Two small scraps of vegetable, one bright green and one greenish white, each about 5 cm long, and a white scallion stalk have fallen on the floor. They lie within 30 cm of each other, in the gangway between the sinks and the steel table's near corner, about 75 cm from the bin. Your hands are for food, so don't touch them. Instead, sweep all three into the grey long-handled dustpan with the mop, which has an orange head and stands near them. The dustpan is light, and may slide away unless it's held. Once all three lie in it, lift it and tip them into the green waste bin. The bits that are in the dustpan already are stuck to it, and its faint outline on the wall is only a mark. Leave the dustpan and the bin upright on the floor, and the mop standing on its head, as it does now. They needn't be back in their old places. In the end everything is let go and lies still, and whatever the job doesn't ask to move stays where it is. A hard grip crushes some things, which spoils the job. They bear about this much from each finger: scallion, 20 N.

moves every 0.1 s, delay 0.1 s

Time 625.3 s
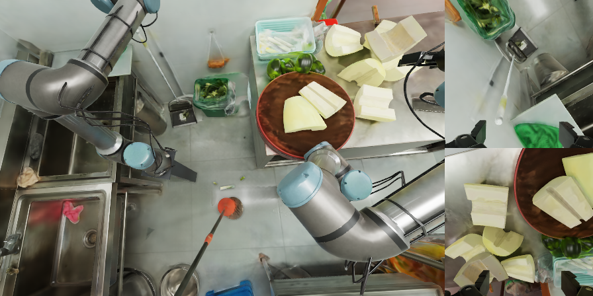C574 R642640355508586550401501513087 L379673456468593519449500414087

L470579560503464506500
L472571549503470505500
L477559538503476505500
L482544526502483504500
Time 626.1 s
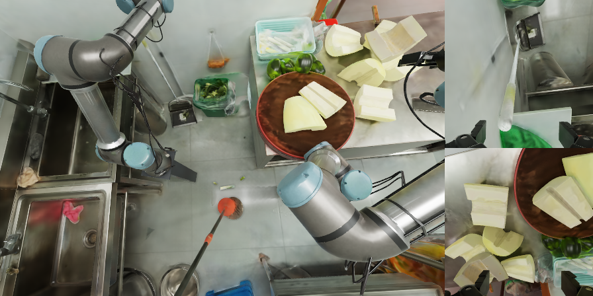C574 R642640355508586550401501513087 L368700476456589506489501401087

L499502501
hold
hold
hold
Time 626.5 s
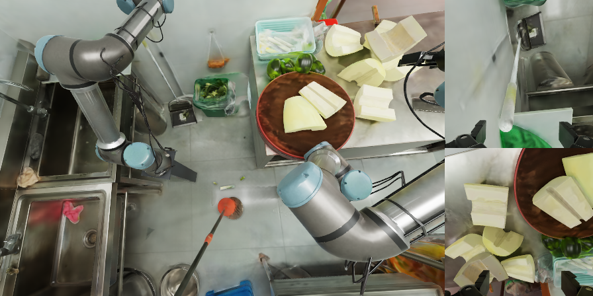C574 R642640355508586550401501513087 L368701476455589506490502401087

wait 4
R497501501
R490504506499497501500
R478509512499493502500
R462515519498488504500
R445522525497483506500
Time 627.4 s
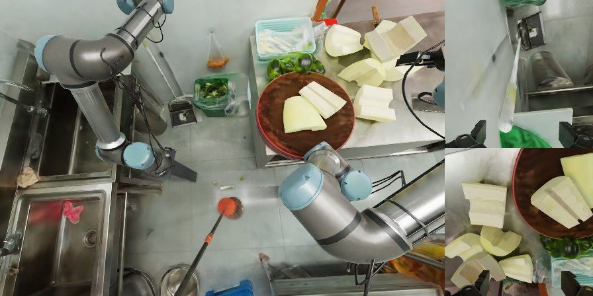C574 R640640356506586550401501511087 L368701476455589506490502401087

R427529529495478507500
R409535529494474508500
R392540526492471508500
R377544520491468509500
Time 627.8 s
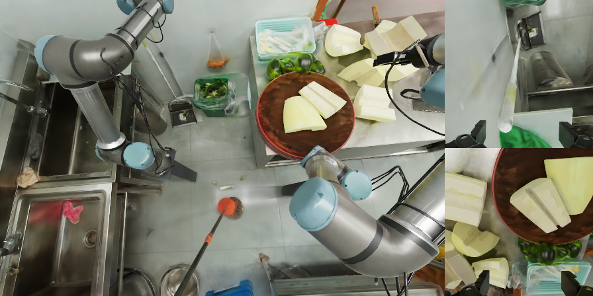C574 R624646363493588547400495494087 L368701476455589506490502401087

R401535512493475507500
R392538503491473506500
R384541493490471505500
R370547482489468505500
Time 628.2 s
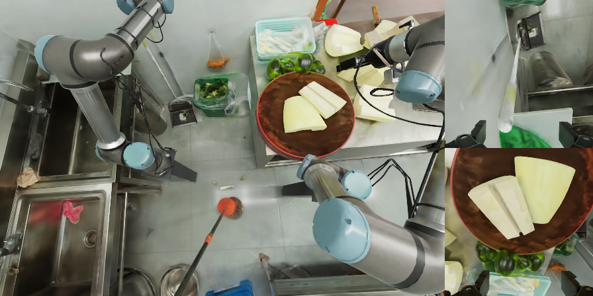C574 R597656366477590537405488471087 L368701476455589506490502401087

R395538482491474504500
R390540471490473503500
R388542459490473502500
R382545447489471502500
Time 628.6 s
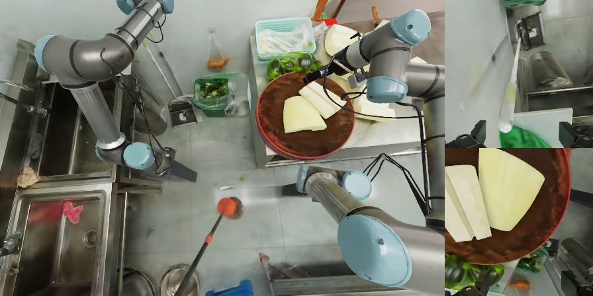C574 R570665362467592523415482451087 L368701476455589506490502401087

R407536454491477501500
R411536446491477500500
R417535442491477500500
R420535437491477499500
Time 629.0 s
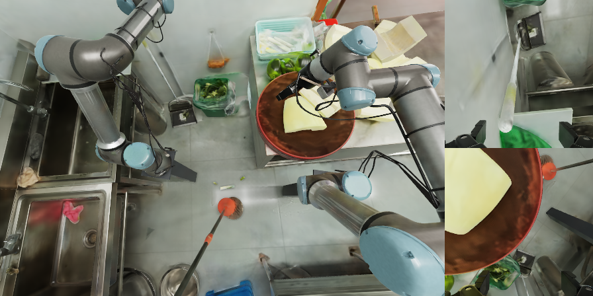C574 R545675350463592508427476436087 L368701476455589506490502401087

R428533437492479499500
R440528443493482498500
R457521455495487499500
R472514470497491499500
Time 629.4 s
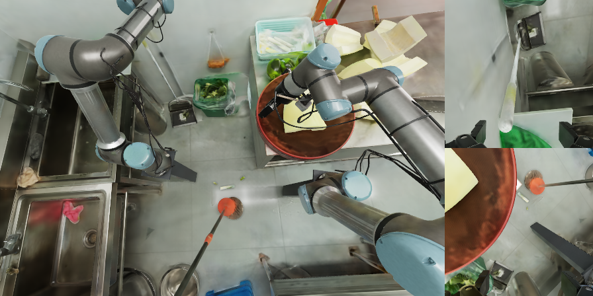C574 R528682336463593495439472426087 L368701476455589506490502401087

R484509482498495499500
R492505491
R496503495
R498502498
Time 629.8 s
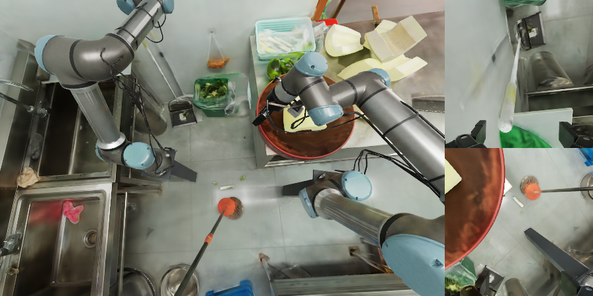C574 R523685330464593492443471423087 L368701476455589506490502401087

hold
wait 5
R499502499
R493508496500498499500
R485518490499497497500
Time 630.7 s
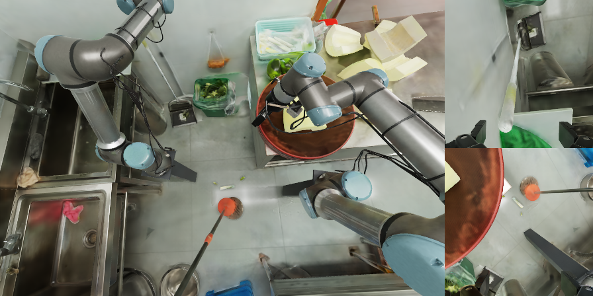C574 R522685330465593491443471423087 L368701476455589506490502401087

R474532481499494494500
R463546471499492491500
R452560459500490488500
R444573446501488486500
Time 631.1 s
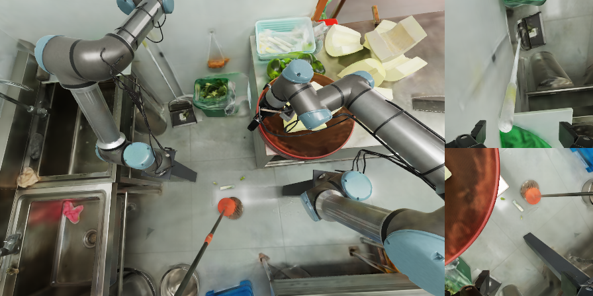C574 R517692326469594489446473421087 L368701476455589506490502401087

R439585431502486484500
R452568442502489487500
R452576429504488486500
R453584415506487486500
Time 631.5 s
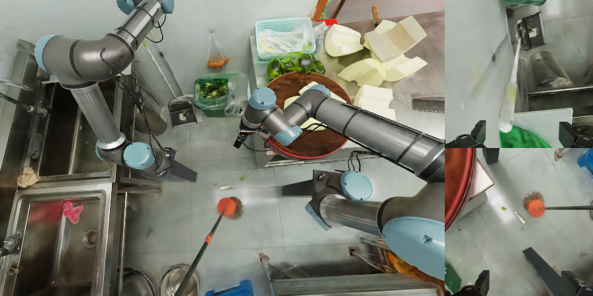C574 R504709312482598488451480415087 L368701476455589506490502401087

R464569429506489489500
R465580412508488488500
R471589396511486488500
R479573414509489491500
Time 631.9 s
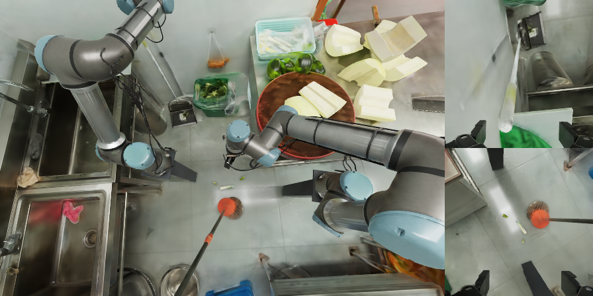C574 R494728294493599492458490410087 L368701476455589506490502401087

R485583397512487491500
R495590385514485492500
R500573406512488494500
R510580394514486495500
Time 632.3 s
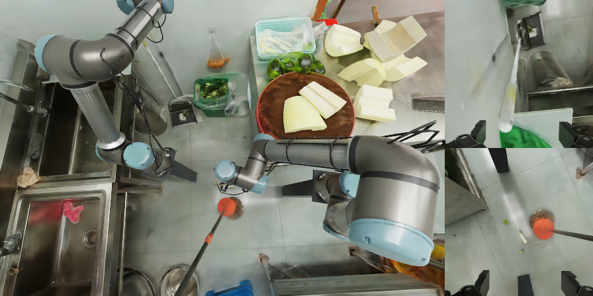C574 R489747269501600501468501405087 L368701476455589506490502401087

R522584388515485496500
R521567410512488498500
R533572404514487499500
R544574403515486501500
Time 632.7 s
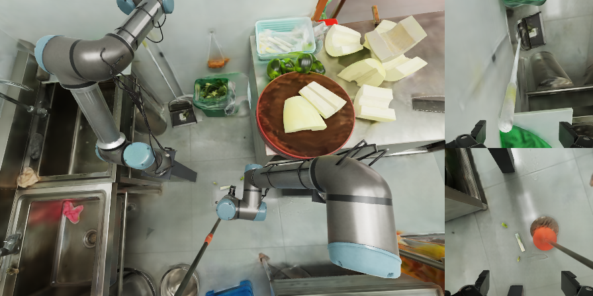C574 R492766245504599513479513403087 L368701476455589506490502401087

R538558424512489501500
R547560423513488503500
R553559427513487504500
R559559429513487506500
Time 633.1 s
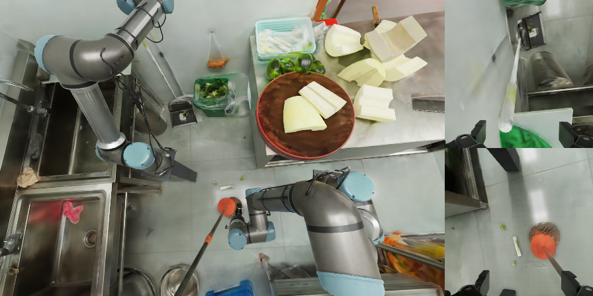C574 R502781224501597524489524404087 L368701476455589506490502401087

R562556434512487506500
R559549445510488507500
R551540457508490506500
R538529470506492505500
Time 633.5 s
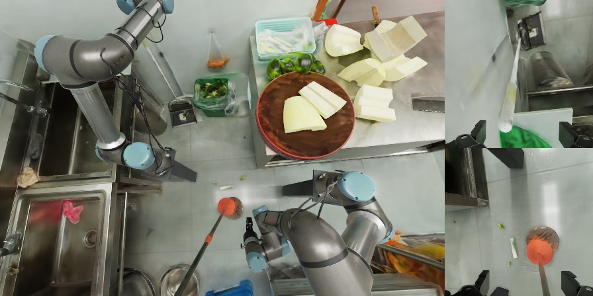C574 R516795208493594533498533406087 L368701476455589506490502401087

R525518482504495503500
R515510490502497502500
R508505496
R504503498
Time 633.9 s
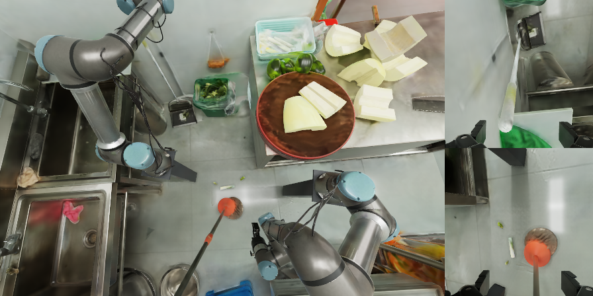C574 R523800203488592536501537407087 L368701476455589506490502401087

R502502500
hold
hold
hold
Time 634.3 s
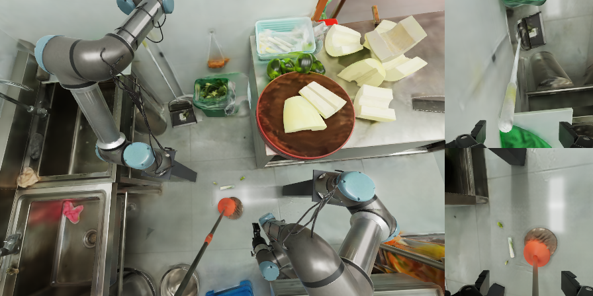C574 R524801202487592536501537407087 L368701476455589506490502401087

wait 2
R493502499501502502500
R473510497504506507500
R445521493508513516500
R417533489511519527500
R395544485512525537500
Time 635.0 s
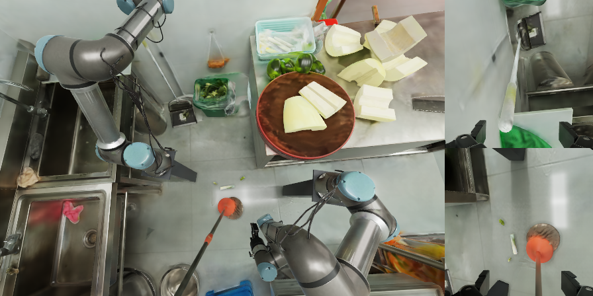C574 R518803202484590540495540408087 L368701476455589506490502401087

R386550483512528545500
R388551481511529550500
R400548481508528550500
R419541483506524546500
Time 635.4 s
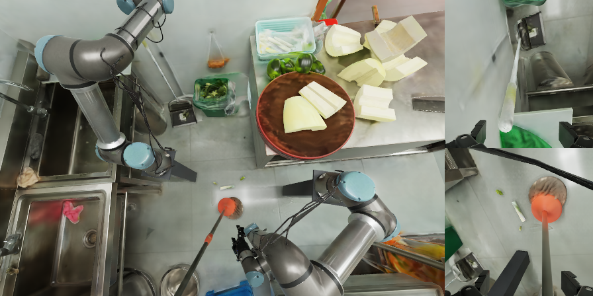C574 R492814198466577554462541417087 L368701476455589506490502401087

R442530487504518536500
R464520491502511525500
R480511495501506515500
R490505497500503508500
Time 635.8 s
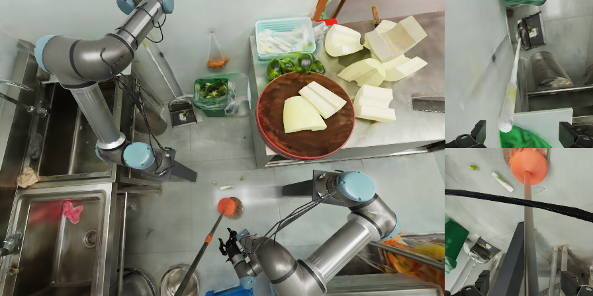C574 R476823195453561563437528427087 L368701476455589506490502401087

R495502498500502504500
R497501499
R498500499
hold
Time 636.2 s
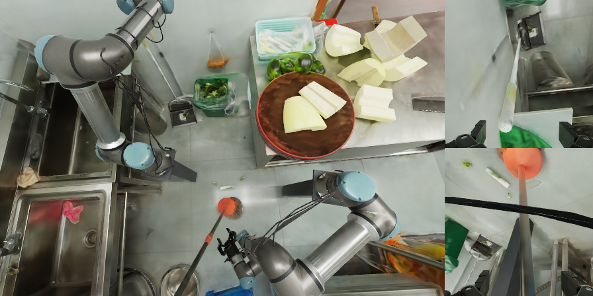C574 R475824194451559564435524428087 L368701476455589506490502401087

hold
hold
hold
hold
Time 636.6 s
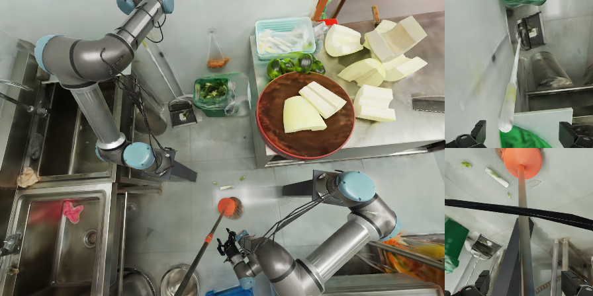C574 R474824194451559565434524429087 L368701476455589506490502401087

R497504503 L497505501500498500500
R494508507500502500500 L494510501499496500500
R491512510500503501500 L492515501499493499500
R489515513500505501500 L490520501499492499500
R488516514501505501500 L489522501499491499500
R488516514501505501500 L489522501500492499500
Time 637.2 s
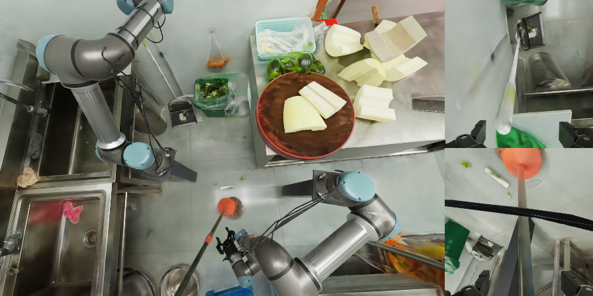C574 R473826196453559566433524430087 L366703476456590504494501400087

R488516514501505501500 L489522501500492500500
R490513512501504501500 L490519501500493500500
R491512512500504501500 L491518502500494500500
R492511511500503501500 L492516502500494500500
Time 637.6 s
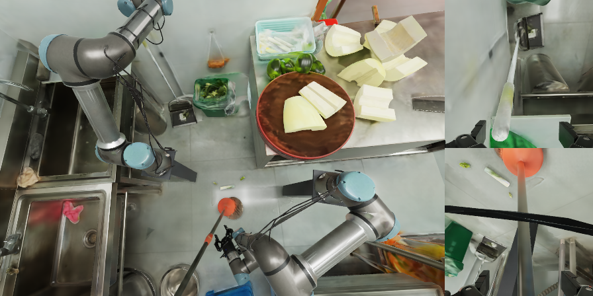C574 R470830199455558568430524433087 L363708476456590501501501400087

R492510511 L492515502500494500500
R493510511 L493514501500495500500
R493509510 L493514501499495500500
R494508510 L494513501499495500500
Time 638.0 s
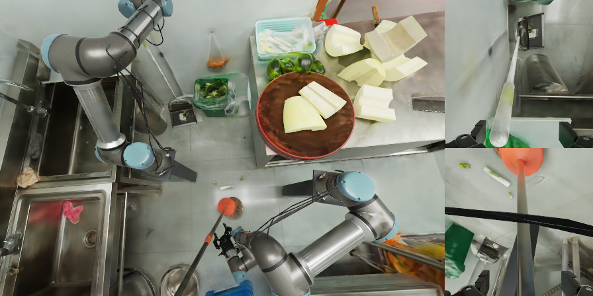C574 R468832201456558569428523434087 L362712476456590499505501400087

R494507509 L494512501499496499500
R495506508500501500500 L495511501500496499500
R496506507 L495510501500497499500
R496506507 L495509501500497500500
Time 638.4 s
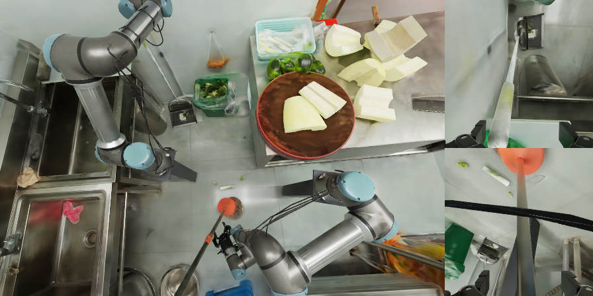C574 R467834203456558569428523434087 L360714476456590496509500400087

R496505506 L496508501
R497505506 L496508501500497500500
R497504505 L497507501
R497504505500501501500 L497506501
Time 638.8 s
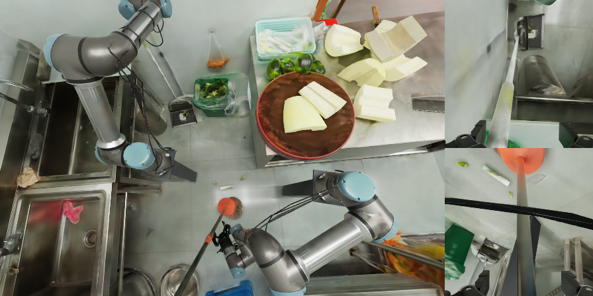C574 R466835204456558569428523435087 L359716476456590495511500401087

R497504504 L497506501
R498503504 L498506501500498500500
R498503504 L498506501
R498503504 L498505501
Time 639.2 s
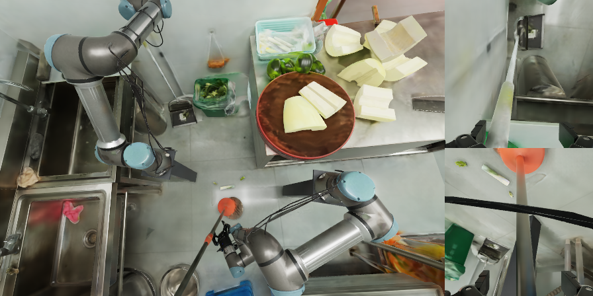C574 R465836205456557569427523435087 L359717476456590495512500401087

R498503504 L498505501
R498503504 L498505501500498500500
R498503504 L498505501
R498503504 L497505501
